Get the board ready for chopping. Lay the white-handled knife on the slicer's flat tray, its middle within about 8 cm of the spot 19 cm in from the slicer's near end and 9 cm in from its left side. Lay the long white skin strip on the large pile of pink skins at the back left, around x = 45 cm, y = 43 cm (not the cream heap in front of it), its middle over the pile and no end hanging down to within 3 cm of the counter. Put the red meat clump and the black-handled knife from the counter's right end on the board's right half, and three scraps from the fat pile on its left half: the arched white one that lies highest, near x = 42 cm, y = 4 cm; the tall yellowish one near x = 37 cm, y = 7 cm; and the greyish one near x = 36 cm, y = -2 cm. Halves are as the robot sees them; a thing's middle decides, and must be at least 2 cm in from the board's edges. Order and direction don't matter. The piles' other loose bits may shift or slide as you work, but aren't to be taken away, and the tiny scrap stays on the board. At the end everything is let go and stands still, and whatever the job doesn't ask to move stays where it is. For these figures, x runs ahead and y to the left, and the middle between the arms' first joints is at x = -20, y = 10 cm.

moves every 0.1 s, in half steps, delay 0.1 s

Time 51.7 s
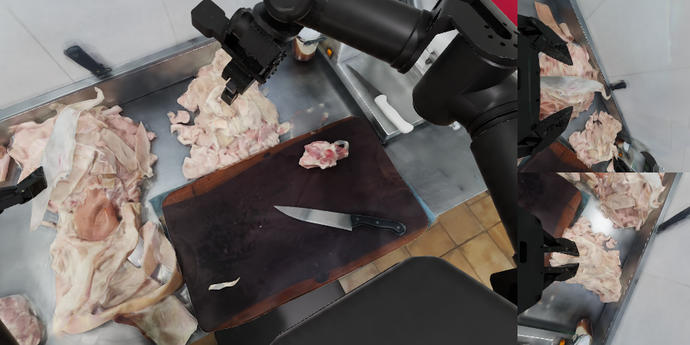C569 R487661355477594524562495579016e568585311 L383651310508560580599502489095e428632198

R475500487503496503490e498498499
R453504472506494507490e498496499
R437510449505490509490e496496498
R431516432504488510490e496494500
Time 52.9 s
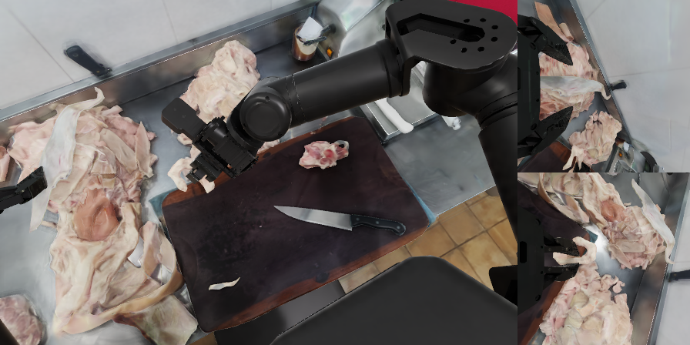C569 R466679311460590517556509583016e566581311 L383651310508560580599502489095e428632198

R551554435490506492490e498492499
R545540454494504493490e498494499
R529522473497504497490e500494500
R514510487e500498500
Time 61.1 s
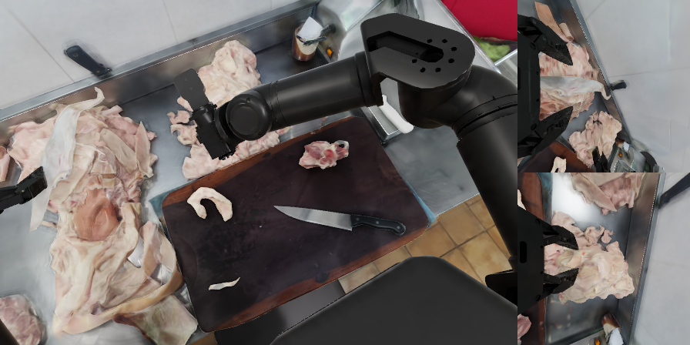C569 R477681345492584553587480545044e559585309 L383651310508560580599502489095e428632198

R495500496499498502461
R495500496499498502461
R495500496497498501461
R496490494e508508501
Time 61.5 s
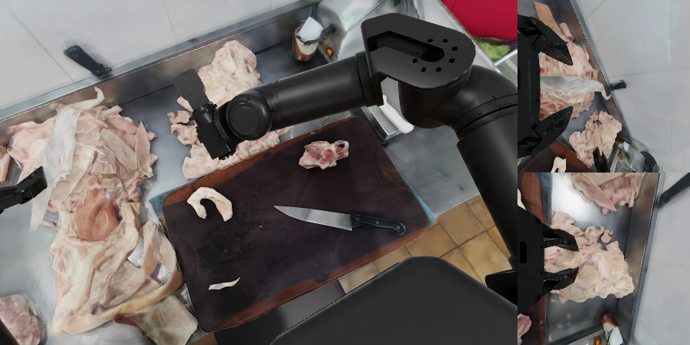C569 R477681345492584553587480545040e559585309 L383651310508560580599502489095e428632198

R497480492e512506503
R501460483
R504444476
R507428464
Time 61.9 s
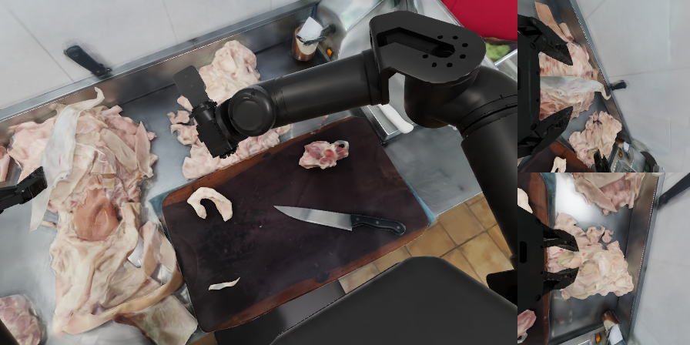C569 R478676343493585552587480546039e562585309 L383651310508560580599502489095e428632198

R516420461
R516432463
R515444469
R509468484e510470502
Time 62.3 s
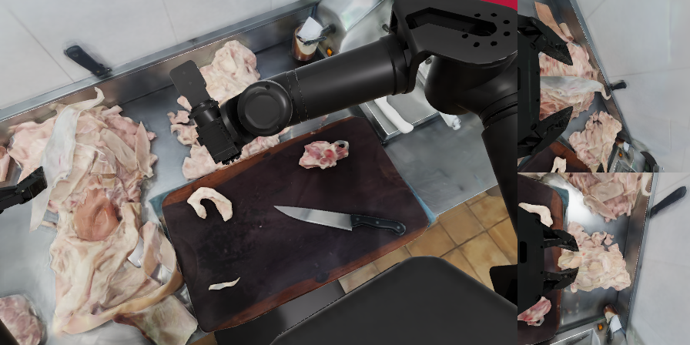C569 R481664335492585552587480546039e567579311 L383651310508560580599502489095e428632198

R502486496e500476500
R500492504
R498494499
R498494499
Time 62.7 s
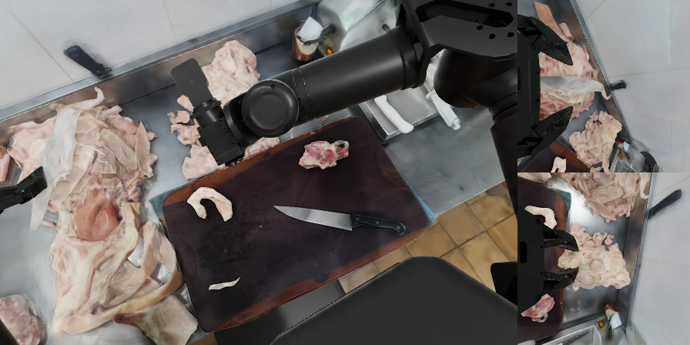C569 R482661334492585552587481546039e568576311 L383651310508560580599502489095e428632198

R498496499
hold
hold
R506516474494500500490e504506502
R527558409476498496490e514524504
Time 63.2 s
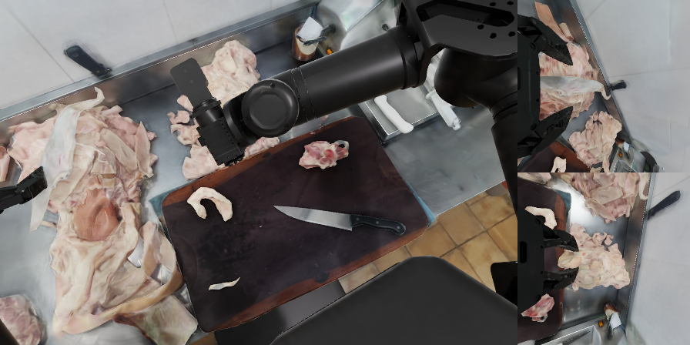C569 R482661333491585552587481546039e569577311 L383651310508560580599502489095e428632198

R560604332456494492490e531546504
R590620275440494488490e542560504
R608602259436494486490e545562502
R602568289447496486490e541554500
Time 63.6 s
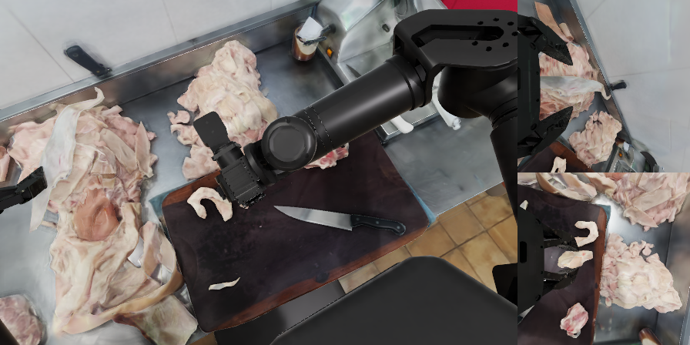C569 R494679297495598521585493553039e573584312 L383651310508560580599502489095e428632198

R572536361465498490490e527536498
R532514440484500496490e513518499
R509504489
hold
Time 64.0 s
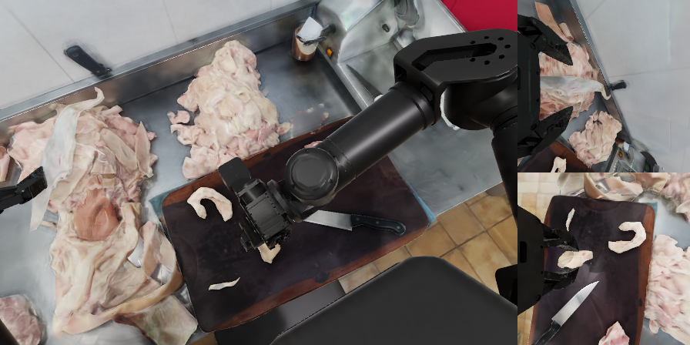C569 R506685274500600501584499555039e578590312 L383651310508560580599502489095e428632198

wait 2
R502504501
R500506500
R500508500
R500510500
R500510500
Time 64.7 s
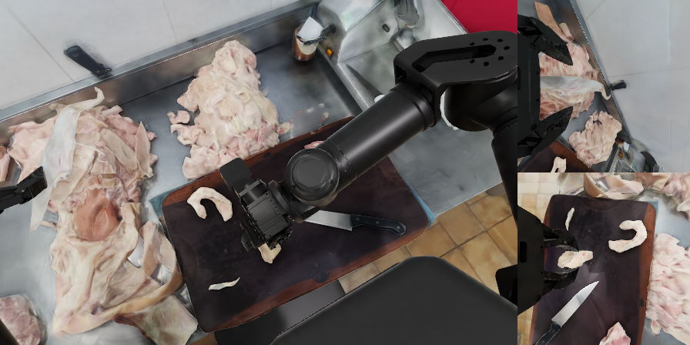C569 R506686274500600501584499555038e578591312 L383651310508560580599502489095e428632198

R500510500
R500510500
R500510500e491494501
R500510500e491494501
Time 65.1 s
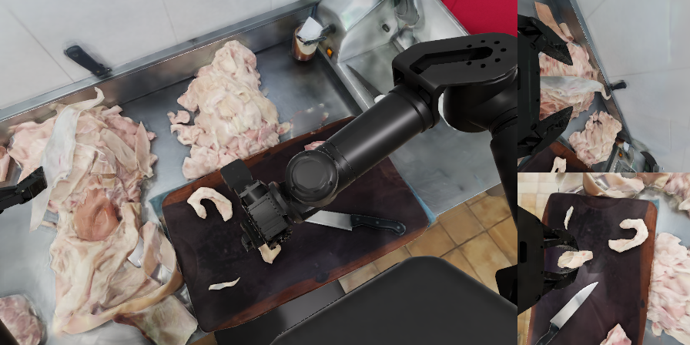C569 R506687274500600500584499554038e578591312 L383651310508560580599502489095e428632198

R500500500
hold
R500498500
hold
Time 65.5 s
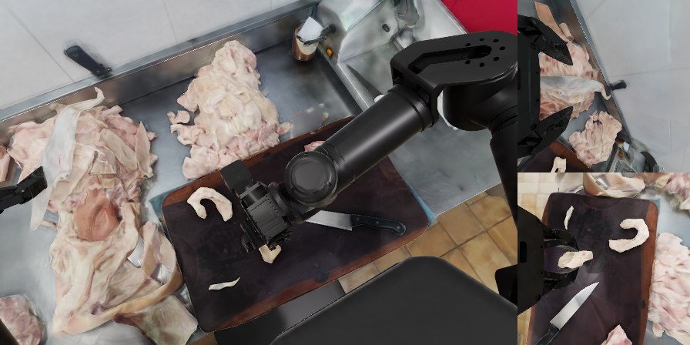C569 R506688273500600500584499554038e578590312 L383651310508560580599502489095e428632198

R500500500500500500529
R500500500500500500529
R499486502500500500526
R498474504500500500512
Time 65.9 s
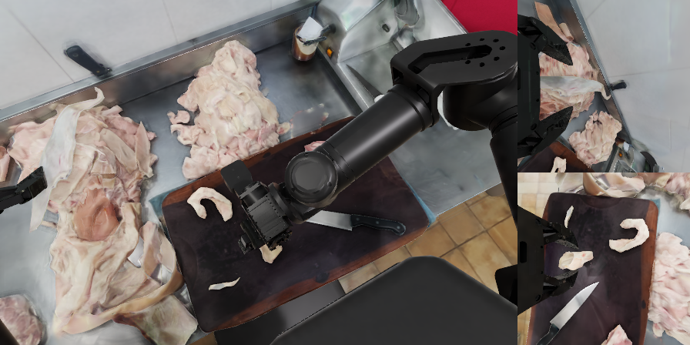C569 R506687273501600500584499554059e578590312 L383651310508560580599502489095e428632198

R495448513
R492430518
R485424526
R483430530
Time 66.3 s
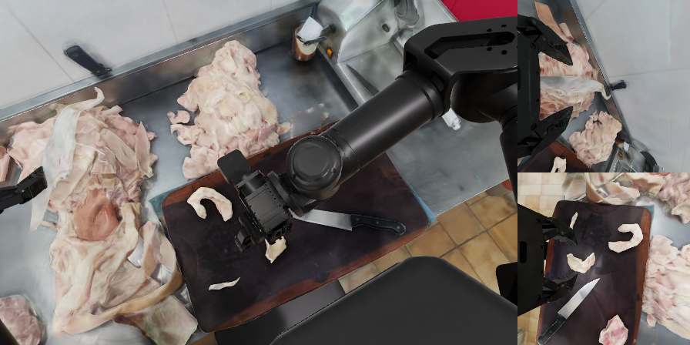C569 R506677275501600500584499555066e579585312 L383651310508560580599502489095e428632198

R489458521
R492486514
hold
hold
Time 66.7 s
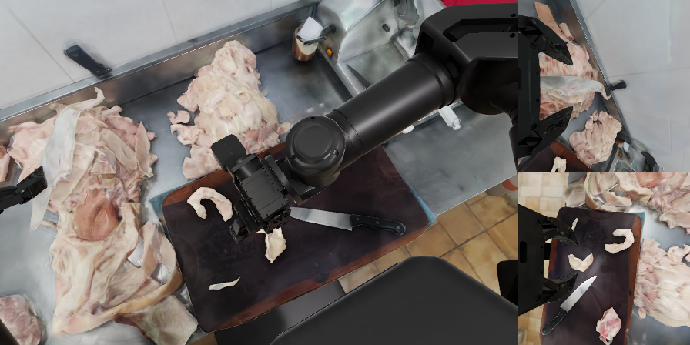C569 R504670278500600500584499555066e580581313 L383651310508560580599502489095e428632198

hold
R491500511501500503500e504502500
R471500538505502513500e513508501
R447502575509506525500e526518500
R439504613513510531500e538526498
R445506646519512532500e545532497
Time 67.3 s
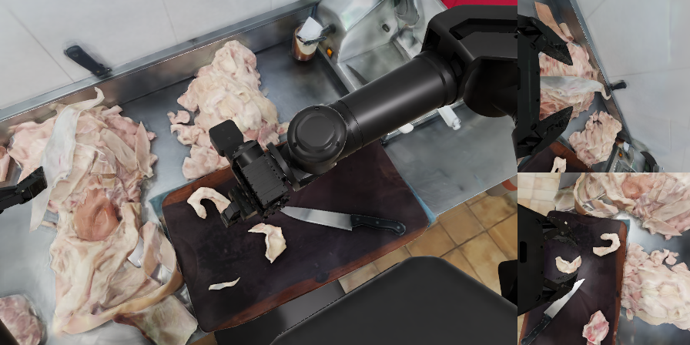C569 R496670289487599506584507554066e583583313 L383651310508560580599502489095e428632198

R464508667524512530500e550534495
R492512679526512526500e553532492
R522516681525510519500e555530488
R546520669524510510500e550528489
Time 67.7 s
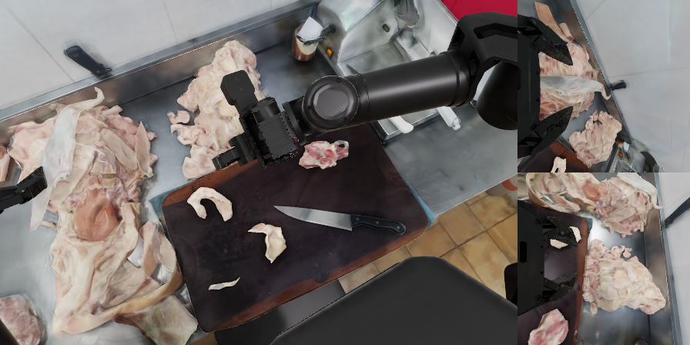C569 R489671323468591525584516552066e592589311 L383651310508560580599502489095e428632198

R558522646522510505500e542524487
R557522607517508501500e533518490
R543516564510506498500e520510493
R519510523e508504497
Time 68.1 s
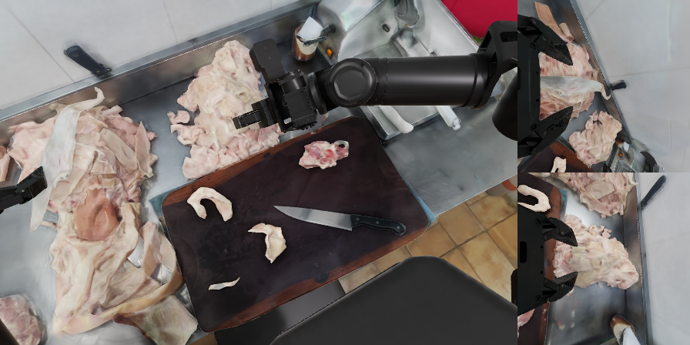C569 R498674350466585540586511549066e600593309 L383651310508560580599502489095e428632198

R505504504
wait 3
R500504500
R497508501
R497508501
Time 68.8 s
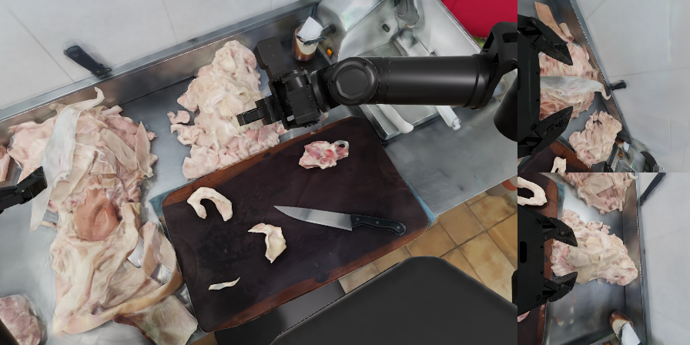C569 R500675352467585541587510549066e601593309 L383651310508560580599502489095e428632198

R496508500
R493508501
R494508500497502501500
R494508500
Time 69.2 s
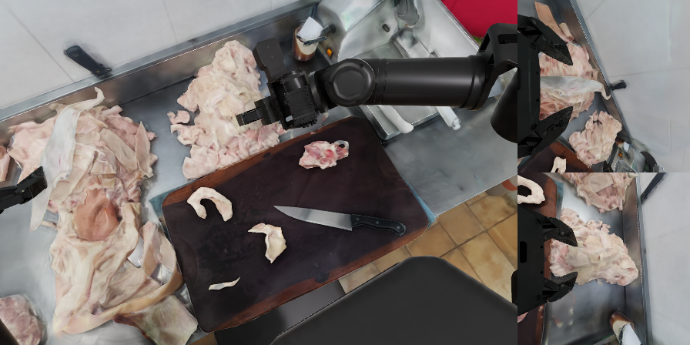C569 R499676352467585541587510548066e600594309 L383651310508560580599502489095e428632198

R496508500
R494506500
R494508500
R496506500
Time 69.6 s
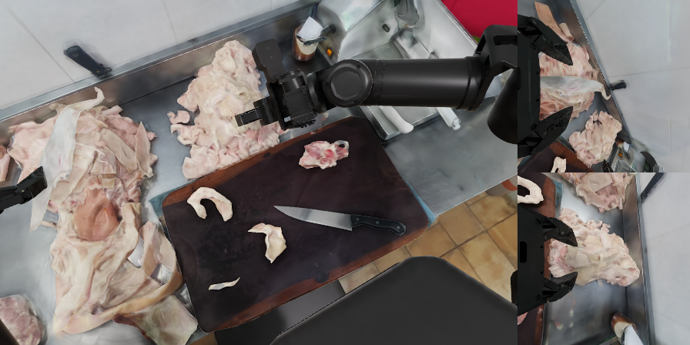C569 R498678352467585540587511548066e599594309 L383651310508560580599502489095e428632198

R496506500
R495506502
R496508500
R497508501
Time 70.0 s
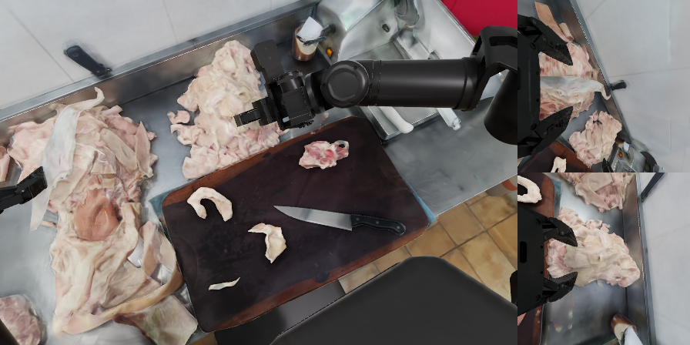C569 R498679353467585540587511548066e598595309 L383651310508560580599502489095e428632198

R495508502
R495508502
R496508500
R496508500
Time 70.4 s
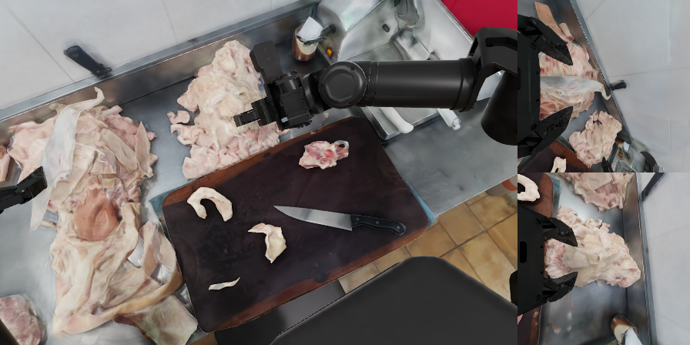C569 R497680354467585540587511548066e597595310 L383651310508560580599502489095e428632198

R495508502
R495508502
R497508503
R497508501
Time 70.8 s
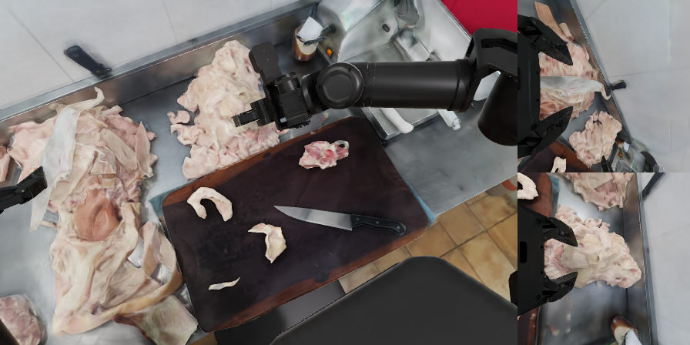C569 R497681354467585540587511548066e596596310 L383651310508560580599502489095e428632198

R498504499
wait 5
R500500500
hold
hold
hold
R500500500500500500460
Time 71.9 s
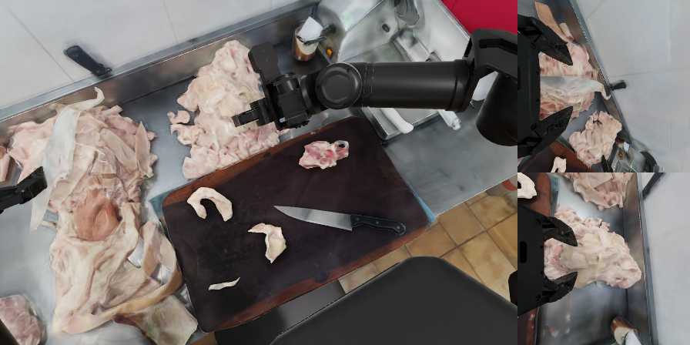C569 R496682354467585540587511548067e596596310 L383651310508560580599502489095e428632198

R500500500500500500460
R500500500500500500460
R501496498499500502460
R501496498500500500460
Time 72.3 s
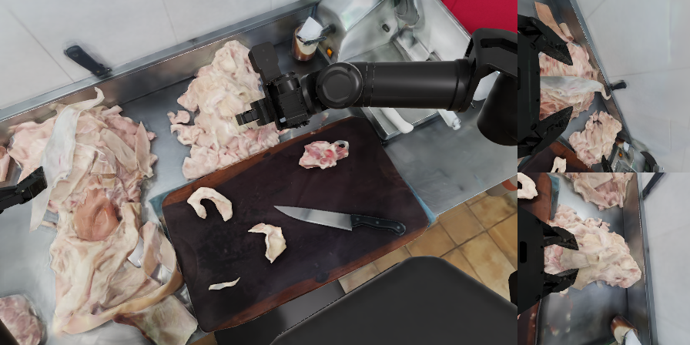C569 R497681354467585540587511548046e596596310 L383651310508560580599502489095e428632198

R501496498500500500460
R502486496
R502478496
R506456492
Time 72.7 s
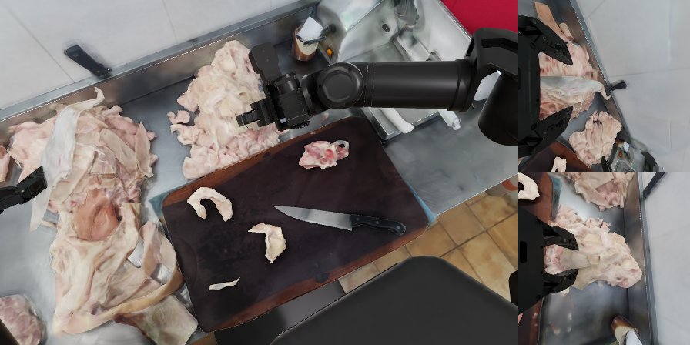C569 R497681353468586540587511548046e597595310 L383651310508560580599502489095e428632198

R510438487
R513422473
R519418465
R517428466
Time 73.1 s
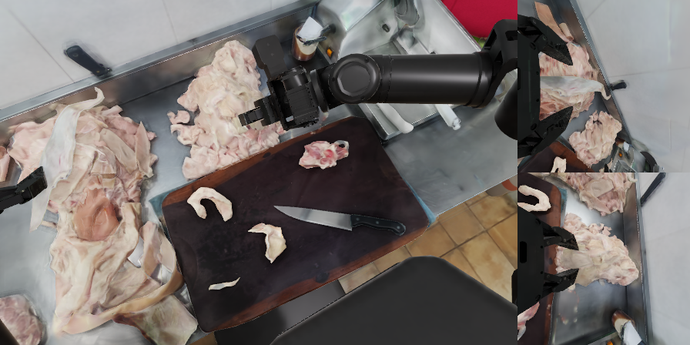C569 R500670347468586539587511548046e602592309 L383651310508560580599502489095e428632198

R516440472
R508464486
R502482501
R500492504
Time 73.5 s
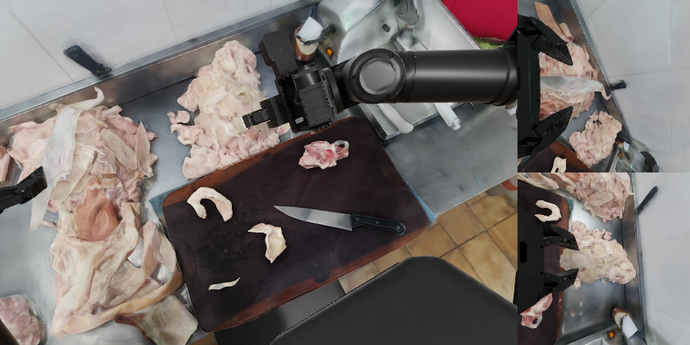C569 R502662342467586540587511548046e607589308 L383651310508560580599502489095e428632198

R500492504
R500492504
R500492504
R499494502
R499496502
hold
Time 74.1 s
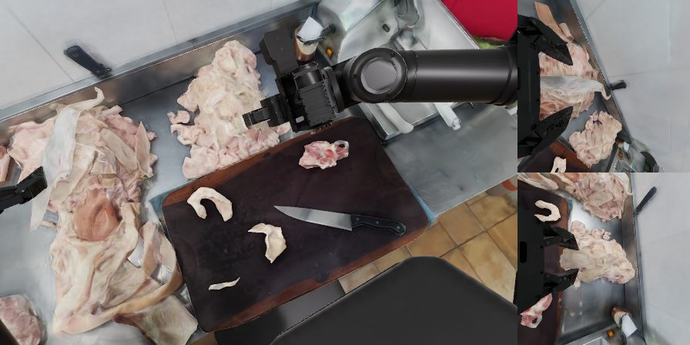C569 R502661343467586540587511548046e607589308 L383651310508560580599502489095e428632198

R496508490496498500490e495498502
R480532459486494498490e477494508
R466562421473492493490e450490516
R459578396466490488490e429482520
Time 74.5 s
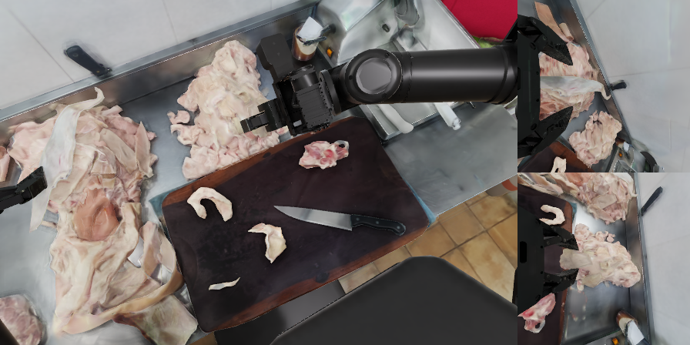C569 R500666337467589533586514548046e604588309 L383651310508560580599502489095e428632198

R468584391465490485490e416472519
R484582404467494480490e411464515
R504574430474498478490e414460509
R511558459484502480490e424460505
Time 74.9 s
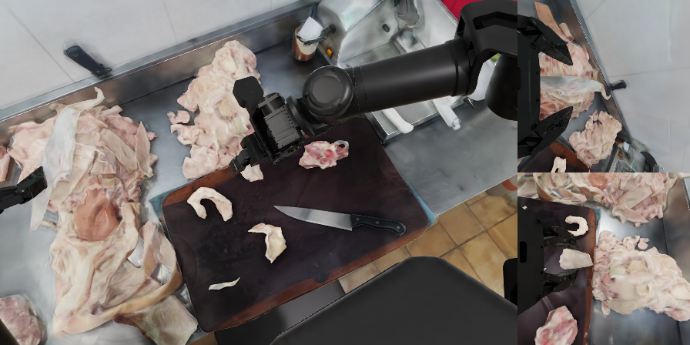C569 R496682315476597506586518548045e589583312 L383651310508560580599502489095e428632198

R518542484490504483490e441466501
R512522497496504490490e461478499
R505508504e483490499
hold
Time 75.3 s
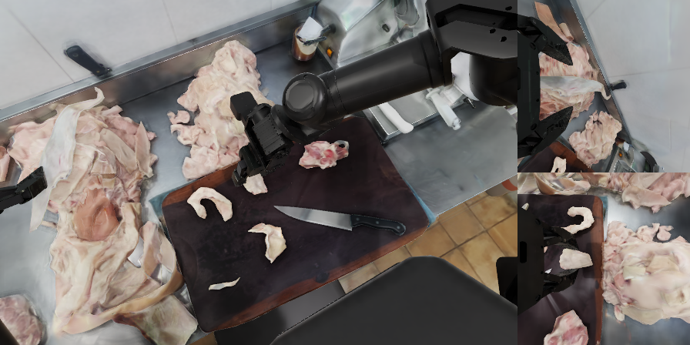C569 R498689311486599500589513544045e579577313 L383651310508560580599502489095e428632198

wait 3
R500504500
R500508500
R501510498
R503512499
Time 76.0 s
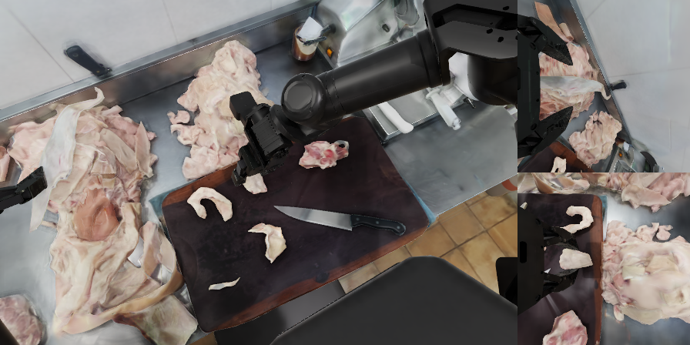C569 R498689311486599500589513544045e578577313 L383651310508560580599502489095e428632198

R503512499e508526501
R502512496e509530499
R502512494
R503512497
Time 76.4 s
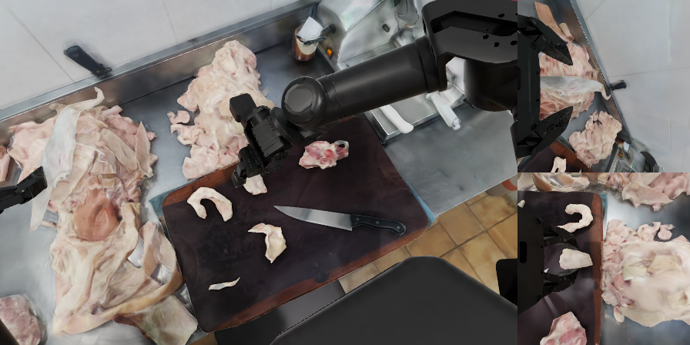C569 R498691311486599501589512544045e579580313 L383651310508560580599502489095e428632198

R502510501
R502510501
R503512499
R500500500
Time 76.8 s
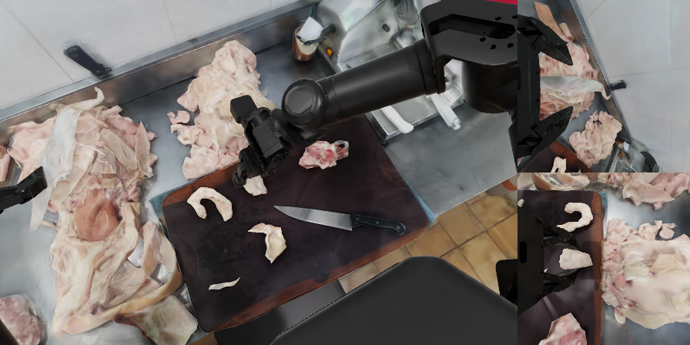C569 R498693311486599500589513544045e579581313 L383651310508560580599502489095e428632198

R500500500
R500500500
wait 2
R500500500500500500524
R500500500500500500524
R503486499500500500521
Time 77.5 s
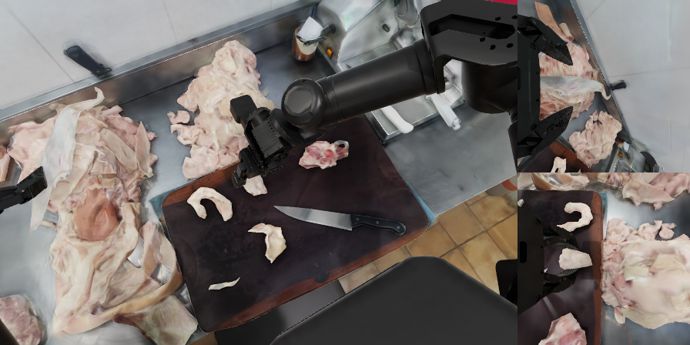C569 R498692311486599500589513544052e579581313 L383651310508560580599502489095e428632198

R505474498500500500510
R515450500e539486501
R526432500e554482501
R539418499
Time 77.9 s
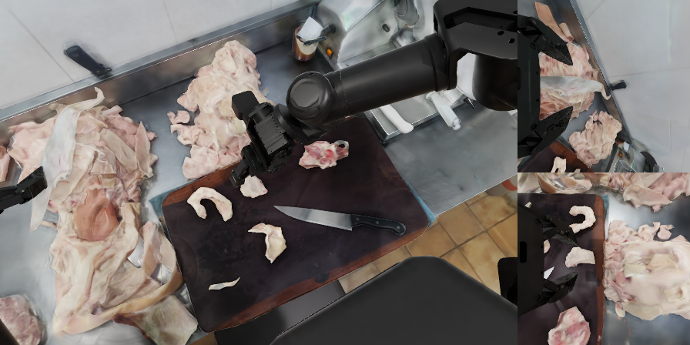C569 R501686310487599500589512544068e584579313 L383651310508560580599502489095e428632198

R554408497
R554418501
R547434502
R525464502
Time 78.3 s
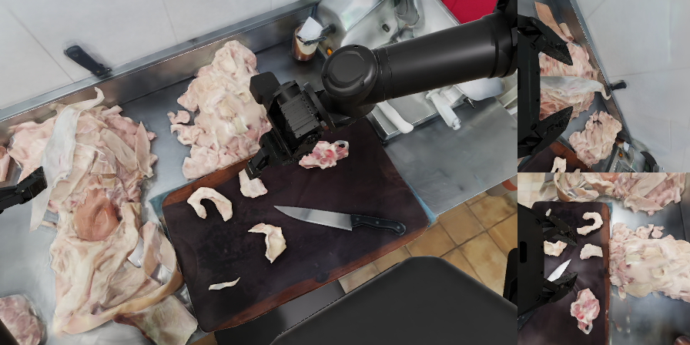C569 R509672309487599500589512544068e596573312 L383651310508560580599502489095e428632198

R506486502e517504496
Re507510499
R502502496
R503502497
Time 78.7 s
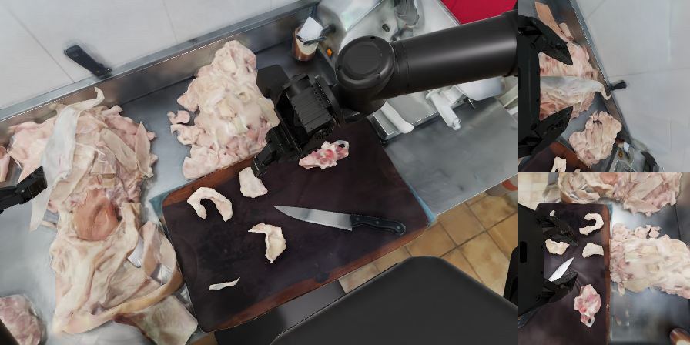C569 R512667310486599500589513544068e600572311 L383651310508560580599502489095e428632198

hold
hold
hold
hold
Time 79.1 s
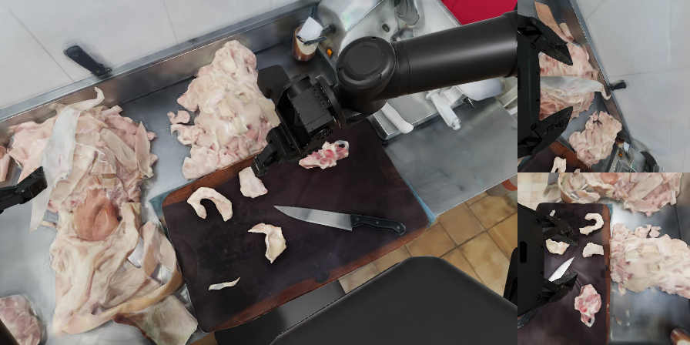C569 R513667310486599500589513544068e601572310 L383651310508560580599502489095e428632198

hold
hold
hold
hold
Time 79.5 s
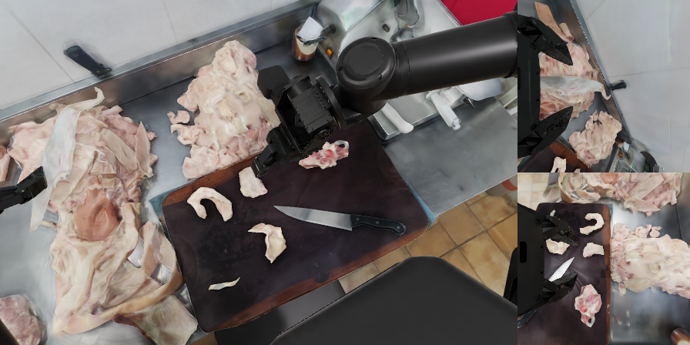C569 R513667309486599500589513544068e601572310 L383651310508560580599502489095e428632198

hold
hold
hold
hold
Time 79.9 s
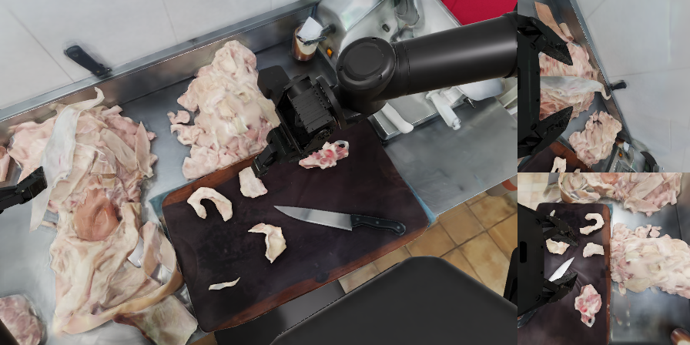C569 R513667309486599500589513544068e601572310 L383651310508560580599502489095e428632198

hold
hold
hold
hold
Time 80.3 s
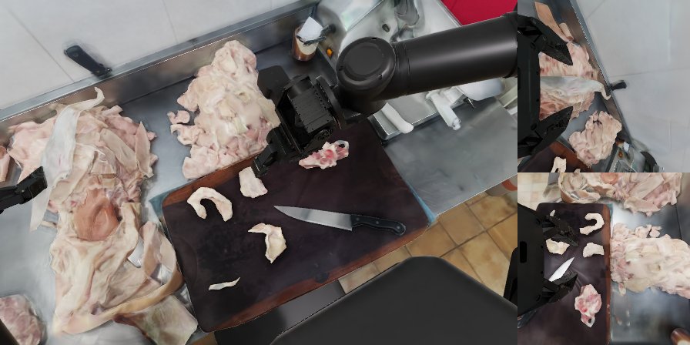C569 R513667309486599500589513544068e601572310 L383651310508560580599502489095e428632198

done
